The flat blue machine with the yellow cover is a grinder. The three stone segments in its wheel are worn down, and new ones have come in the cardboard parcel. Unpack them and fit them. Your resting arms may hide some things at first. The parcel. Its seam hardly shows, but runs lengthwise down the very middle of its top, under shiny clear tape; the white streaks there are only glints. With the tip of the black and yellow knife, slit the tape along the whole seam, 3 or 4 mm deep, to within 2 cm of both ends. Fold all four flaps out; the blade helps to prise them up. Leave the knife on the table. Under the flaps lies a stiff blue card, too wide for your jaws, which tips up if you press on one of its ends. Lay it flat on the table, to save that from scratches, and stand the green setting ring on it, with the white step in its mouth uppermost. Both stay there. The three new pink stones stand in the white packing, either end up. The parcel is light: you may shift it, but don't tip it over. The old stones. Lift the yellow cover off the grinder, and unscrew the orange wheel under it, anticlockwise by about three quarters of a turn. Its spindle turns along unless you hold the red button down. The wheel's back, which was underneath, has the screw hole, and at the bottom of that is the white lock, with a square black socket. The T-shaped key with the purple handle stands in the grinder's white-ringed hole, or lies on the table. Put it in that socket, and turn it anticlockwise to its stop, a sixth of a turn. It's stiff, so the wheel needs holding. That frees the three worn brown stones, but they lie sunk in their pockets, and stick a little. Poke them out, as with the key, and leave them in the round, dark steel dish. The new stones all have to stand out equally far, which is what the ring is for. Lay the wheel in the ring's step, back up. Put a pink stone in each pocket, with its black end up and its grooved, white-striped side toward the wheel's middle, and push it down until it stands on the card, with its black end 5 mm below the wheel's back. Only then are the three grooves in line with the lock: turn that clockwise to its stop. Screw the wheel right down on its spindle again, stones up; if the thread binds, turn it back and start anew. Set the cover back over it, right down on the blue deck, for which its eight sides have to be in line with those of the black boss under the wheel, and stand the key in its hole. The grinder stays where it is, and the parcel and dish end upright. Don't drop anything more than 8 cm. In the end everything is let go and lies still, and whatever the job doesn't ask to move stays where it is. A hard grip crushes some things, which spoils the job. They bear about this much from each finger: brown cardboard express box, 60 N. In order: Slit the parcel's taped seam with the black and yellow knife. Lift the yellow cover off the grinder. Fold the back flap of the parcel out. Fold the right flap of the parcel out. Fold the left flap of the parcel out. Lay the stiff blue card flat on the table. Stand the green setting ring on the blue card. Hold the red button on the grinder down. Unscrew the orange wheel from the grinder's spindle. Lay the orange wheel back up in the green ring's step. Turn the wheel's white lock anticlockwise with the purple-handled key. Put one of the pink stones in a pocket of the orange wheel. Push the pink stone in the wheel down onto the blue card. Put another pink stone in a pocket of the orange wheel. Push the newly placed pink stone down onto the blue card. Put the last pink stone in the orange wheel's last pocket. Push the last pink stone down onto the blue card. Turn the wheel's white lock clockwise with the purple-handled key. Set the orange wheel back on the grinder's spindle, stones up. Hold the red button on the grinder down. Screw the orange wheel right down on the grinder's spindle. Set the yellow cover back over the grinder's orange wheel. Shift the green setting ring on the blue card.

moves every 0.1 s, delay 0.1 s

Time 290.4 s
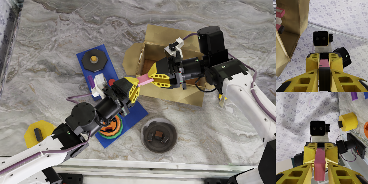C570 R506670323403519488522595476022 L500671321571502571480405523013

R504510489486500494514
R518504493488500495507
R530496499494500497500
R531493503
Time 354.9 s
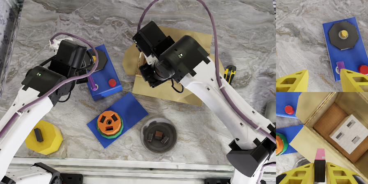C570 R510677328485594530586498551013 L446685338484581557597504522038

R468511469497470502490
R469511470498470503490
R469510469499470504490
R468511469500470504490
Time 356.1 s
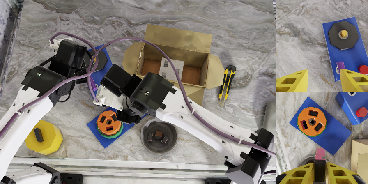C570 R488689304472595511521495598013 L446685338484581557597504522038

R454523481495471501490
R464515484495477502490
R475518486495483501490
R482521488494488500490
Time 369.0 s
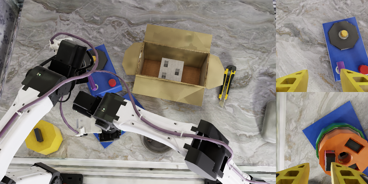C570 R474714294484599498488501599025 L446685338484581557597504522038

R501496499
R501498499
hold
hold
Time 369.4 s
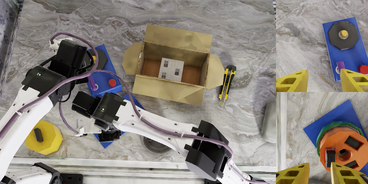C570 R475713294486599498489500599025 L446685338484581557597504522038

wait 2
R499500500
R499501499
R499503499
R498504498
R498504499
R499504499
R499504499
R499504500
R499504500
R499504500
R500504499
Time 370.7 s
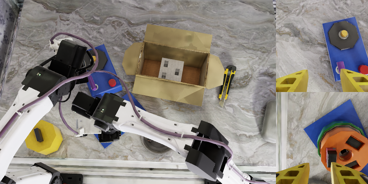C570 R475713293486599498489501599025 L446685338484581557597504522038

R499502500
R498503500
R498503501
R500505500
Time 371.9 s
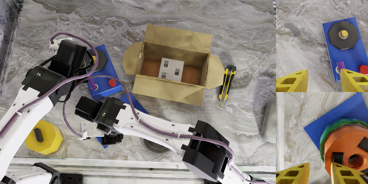C570 R476719292487599497489501599025 L446685338484581557597504522038

R499506502
R499508501
R499510501
R500512501
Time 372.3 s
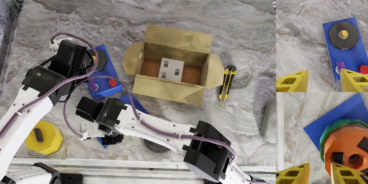C570 R476719292486599498489501599025 L446685338484581557597504522038

R500514501
R500514501
R500514501
R500514501
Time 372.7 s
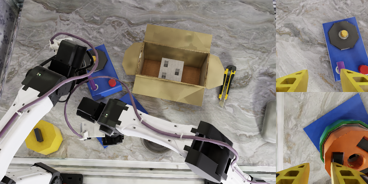C570 R476719292485599498489500599025 L446685338484581557597504522038

R500514501
R500514501
R500514501
R500514501
R500514501
R500514501
R500514501
R500514501
R500514501
R500514501
R503509500499500498500
R506504499499500497500
R503498500
R500492501500500499500
R499492502
R499493502
R500494501
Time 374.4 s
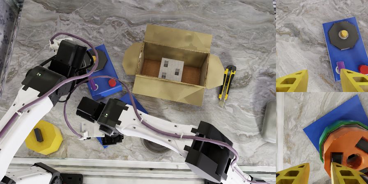C570 R476719292484599499489500599025 L446685338484581557597504522038

R500494501
R500495501
R500495501
R502496500
R503499500
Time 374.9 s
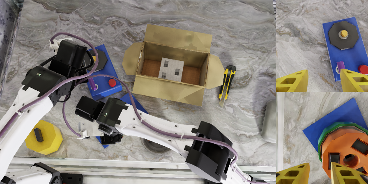C570 R475718293484599499489499599025 L446685338484581557597504522038

R503501499
hold
hold
hold
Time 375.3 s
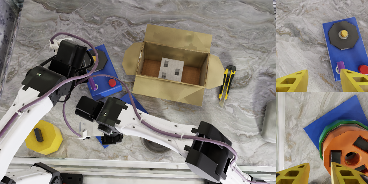C570 R476718292485599499489500599025 L446685338484581557597504522038

hold
R498500502
R497501502
R495502503
R496503503
R497502503
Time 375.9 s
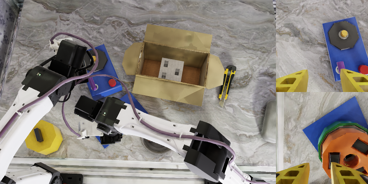C570 R475718293485599499489500599025 L446685338484581557597504522038

R499501502
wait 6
R500501500
R500504500
R500505500
R500507500
R500509500
R500511500
R500510500
R501509500
R501511500
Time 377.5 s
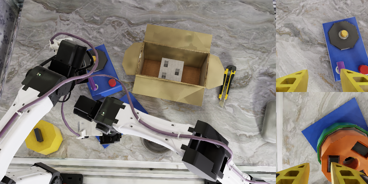C570 R474719293486599498489500599025 L446685338484581557597504522038

R501512500
R501514500
R500515500
R499515500
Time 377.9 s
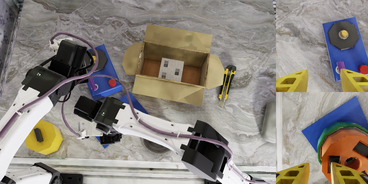C570 R475719293486599498489500599025 L446685338484581557597504522038

R499516500
R499515500
R499514500
R500512500
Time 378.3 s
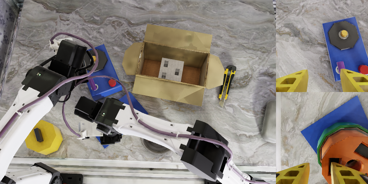C570 R475720293486599498489500599025 L446685338484581557597504522038

R500512500
R500512500
R500512500
R501512500
R502511499
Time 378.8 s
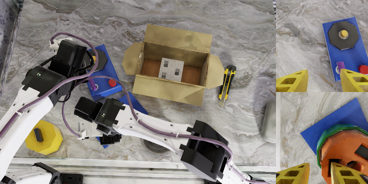C570 R474721293485599499489499599025 L446685338484581557597504522038

R502511499
R502511499
R502511499
R502511499
R502511499
R502497499
R502484499
R502470499
R501457500
R502458498500502507500 L502502500501499500500
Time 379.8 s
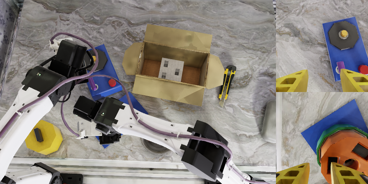C570 R473717293484599499489499599025 L446685338484581557597504522038

R507467495500504513500 L504504500502498500500
R511474492500506518510 L506505500502497500500
R502465494502508526510 L507507500503496501500
R488459496505509534512 L509506502504496500500
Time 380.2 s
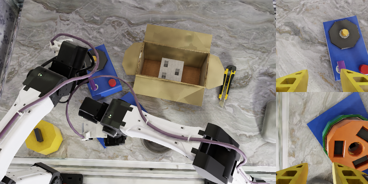C570 R479715291482598500491499600032 L446686337483581556597504523038

R483462495506510536507 L509507503505495500500
R482471490508511535511 L508507504505495500500
R480477486509511535508 L509507504505495501500
R480481482511512535512 L508506505505495501500
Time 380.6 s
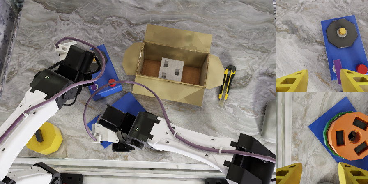C570 R482714288462592508501492600046 L449688336481580557597504526038

R480480484512513535509 L508506505505495500500
R480476491512515537512 L508506504506495500500
R480471497511515539508 L508506504506495500500
R481463504508514540510 L508507504505495501500
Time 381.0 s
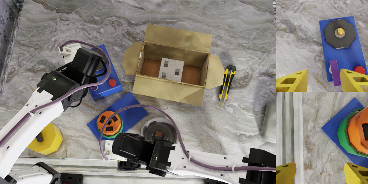C570 R484721279447582520511484598061 L452690337480578559596503529038

R482455508505512542506 L507508504505495501500
R481447513503510543509 L505509503505495501500
R483443514501508544506 L504510502505495500500
R485440517500506543508 L504510502505495500500
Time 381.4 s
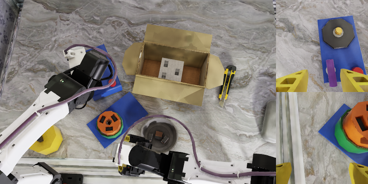C570 R485721278431567528524484596073 L454692336478577560595503531038

R488437520498505543505 L505510503505495500500
R489435522497503543508 L505510503505495501500
R489434520496501544506 L505510503505495501500
R491435521496499543510 L504510502505495501500
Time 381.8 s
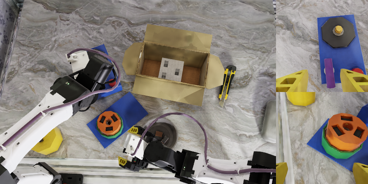C570 R486716285419548534536494593083 L455696336476575561594502535038

R493438522496498542507 L504510502505495501500
R494459523499498534505 L504509502505495501500
R495474520502498527500 L504508502504496501500
R494479514504497521500 L503507502504496501500
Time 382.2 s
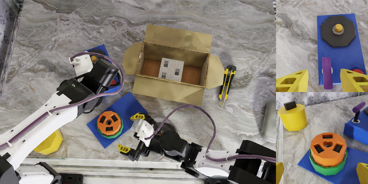C570 R487712294411528537541509591091 L456698336474574562593502537038

R494479507507497516500 L502506501504497501500
R493476503509497513500 L501505501503497501500
R493479501509497509500 L501505501503497501500
R494484500509498507500 L501504501503497501500
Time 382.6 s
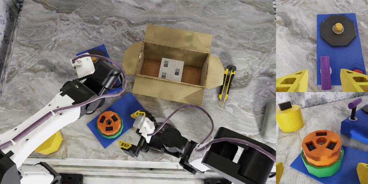C570 R487716297410524538541510591092 L457700336473573562592501539038

R494484500509498506500 L501504501503498501500
R494485501509498506500 L501504501502498501500
R494484502509499505500 L501504501502498502500
R493483502508499506500 L501503501502499502500
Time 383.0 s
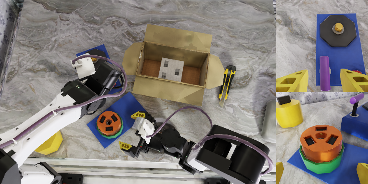C570 R487719297411525537540507591092 L457701336472573562591500540038

R493484503508499505500 L501503500502499502500
R493482503508500506500 L501502501503499501500
R492479503508500507500 L501502500502499501500
R492476503507500508500 L501502500
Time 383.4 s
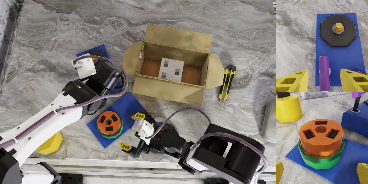C570 R487722297411528537540505592092 L457701336472573562591501541038

R492475503507499508500
R492474503507499509500
R491474503507499509500
R492476503506500508500
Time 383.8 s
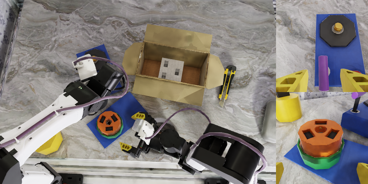C570 R487721297411526538540503592092 L457701336471572563591500541038

R493480502504500507500
R495486502503500505500
R497490501502500503500
R499494501
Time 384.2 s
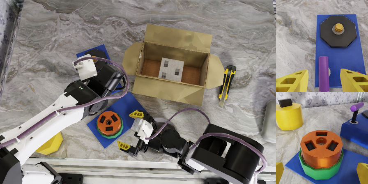C570 R485717298410520538539502592092 L457701336470571564591501542038

R500497501
R500498500
R500498500
R500498500
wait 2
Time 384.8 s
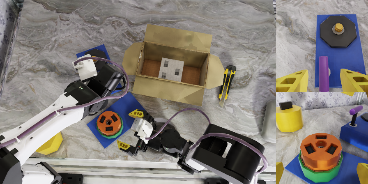C570 R485716298410519539539501592092 L457701336470571564591501542038

hold
R500502500
R500502500
R500502500
R493506502 L502510502502500500500
R486510505 L505519504504500499500
R481515507 L503526502503499500500
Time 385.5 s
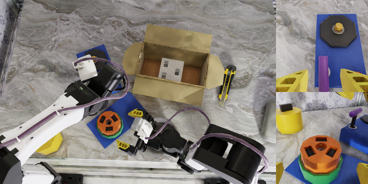C570 R484714298409517539539501592092 L457703336470571564591501541038

R483524507498501497500 L501523502502499500500
R490525504497501496500 L500513503503499499500
R491521504497501497500 L500504504503499499500
R491518504497501497500 L501498505503499499500
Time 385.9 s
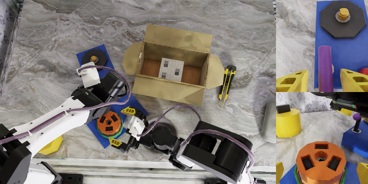C570 R478717301409516539539500592092 L457712335469572563591503541038

R490519504497501497500 L501496505503499499500
R495521502497501496500 L500497504
R497523502497501495500 L500497503
R497522502497501495500 L500497503
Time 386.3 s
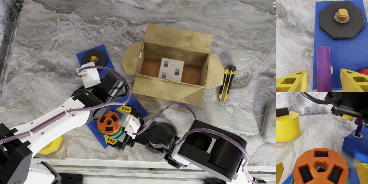C570 R474716302409514539540500592092 L458712335470571564591502541038

R494521503497500496500 L499497502
R494521503496500496500 L499498501
R495523502496500495500
R499523500496500494500
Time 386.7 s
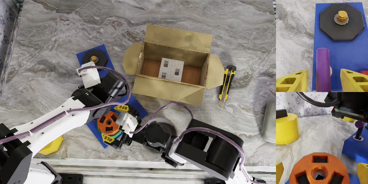C570 R472716304409513540540500592092 L458711336470570564591501542038

R501524499496500494500
R502525498496500494500
R502525499496500494500
R502524499496500494500
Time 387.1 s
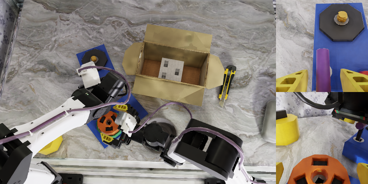C570 R471716304409513540540500592092 L458711336470570564591501542038

R502523499496500494500
R503520499496500495500
R502513499497500497500
R501506499
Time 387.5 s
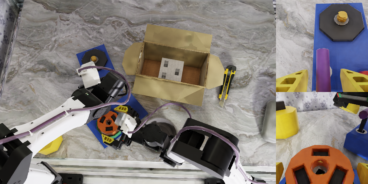C570 R472721303410518539540500592092 L458711336470570564591501542038

R501502500
hold
R500500500499500500460 L500499501500500500461
R500500500500500500460 L500499500500500500461
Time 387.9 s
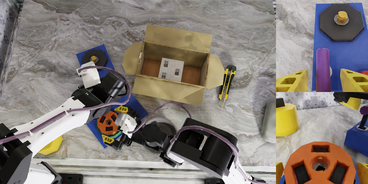C570 R472722303410519539540501592085 L458711336470570564591501542027

R500500500500500500460 L500499500500500500483
R500500500500500500460 L501499500500500500485
R500500500500500500460 L500499500500500500485
L500499500500500500485
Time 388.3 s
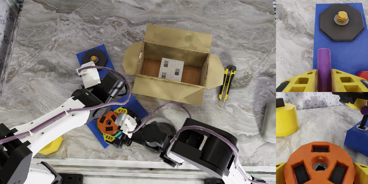C570 R472722303410519539540501592078 L458711336470570564591501542015

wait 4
L498493497498500501490
L496488495497500502490
L495481494496500503490
L496475494497500502490
L497464496
L498456498500500500490
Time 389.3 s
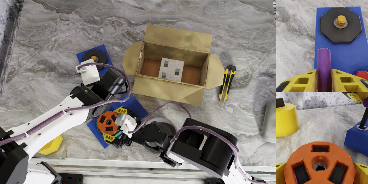C570 R472722303410519539540501592078 L458707336469571563591502542015

L502455497502504499490
L504459495503508498490
L507472489502515499490
L512481485501522500490
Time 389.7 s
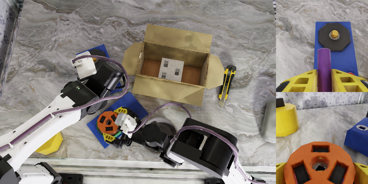C570 R472722303410519539540501592078 L458694336472569567592498540015

L515491480499528501490
L517499476497531502490
L520501477497533502490
L522501478497534501490
